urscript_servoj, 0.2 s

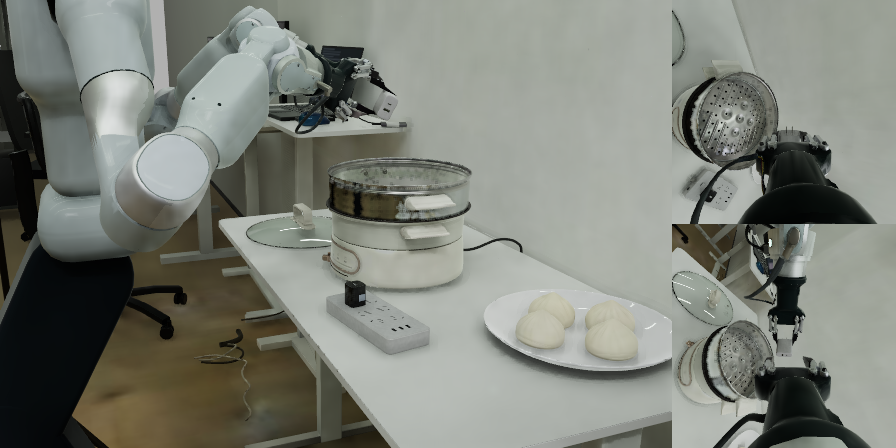R joints -53 47 7 135 -31 -28 -32, 492 -52 378, 81 53 -25, 40 -19 89, 70. L joints 30 -61 8 -124 -119 -27 -66, 550 13 355, 81 -37 -46, 41 -21 89, 47. Camera -47 -1260 501, 35 90 -27, 93 -36 0
servoj([-0.9299, 0.8116, 0.1173, 2.3520, -0.5370, -0.4806, -0.5664]) # right
rq_move(58) # right
servoj([0.5155, -1.0727, 0.1325, -2.1670, -2.0769, -0.4770, -1.1594]) # left
rq_move(122) # left

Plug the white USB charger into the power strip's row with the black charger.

rq_move(60) # right
servoj([0.5110, -1.0883, 0.1408, -2.1946, -2.0902, -0.4938, -1.1685]) # left
rq_move(248) # left
